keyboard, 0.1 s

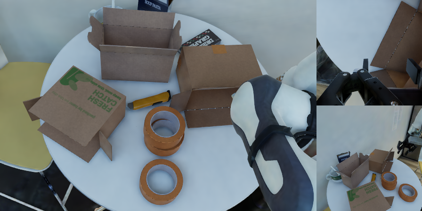R 315 641 370, -1 97 26, -52 -23 83, 61. Camera 824, 10 85 51, 99 -12 0

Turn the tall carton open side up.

> a2 r3 w8 i1 e3 j1
